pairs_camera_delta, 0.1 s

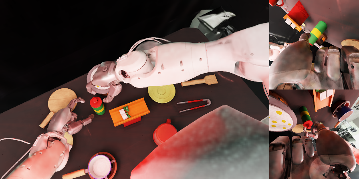R -130 24 711, -23 61 76, 81 56 -20, 39, tips -47 -73 200, -42 -118 199, -23 -78 100, -3 -80 92, 15 -86 82. L -195 88 766, 64 -13 76, -58 -73 36, 63, tips -51 67 198, -51 142 198, -19 78 98, 1 79 92, 19 85 82. Camera 817, 0 -40 -92

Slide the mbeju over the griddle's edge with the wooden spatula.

R: position x=+58 y=-23 z=+11 rotation rx=+0.9 ry=+1.7 rz=+5.2 grip=+1 thumb thumb_x=+0 thumb_y=+0 thumb_z=+0 index index_x=+0 index_y=+0 index_z=+0 | L: position x=-31 y=-1 z=-28 rotation rx=-7.0 ry=+2.8 rz=-13.1 grip=-1
